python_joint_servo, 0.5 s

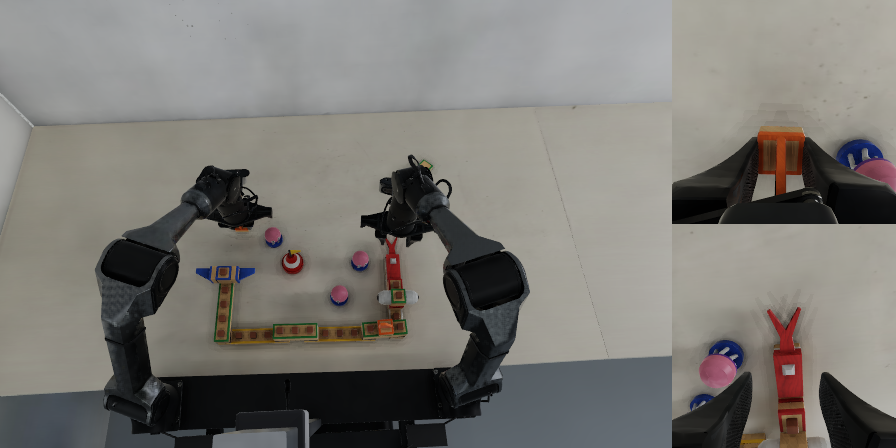R joints 15 106 -71 4 63 21, 312 -205 98, -11 1 -99, -13 -99 0, 50. L joints -22 123 -84 1 53 -20, 391 153 42, 5 0 -100, -3 -100 0, 31. Camera -40 -48 1013, 40 -3 -92, -5 -100 1
right.servo_j([0.268, 1.855, -1.233, 0.068, 1.108, 0.358])
right.gripper.move(0.050)
left.servo_j([-0.386, 2.140, -1.459, 0.025, 0.920, -0.348])
left.gripper.move(0.031)

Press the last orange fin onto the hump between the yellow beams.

right.servo_j([0.138, 2.181, -1.754, 0.018, 1.190, 0.659])
right.gripper.move(0.052)
left.servo_j([-0.612, 1.880, -1.447, 0.019, 1.131, -0.109])
left.gripper.move(0.000)
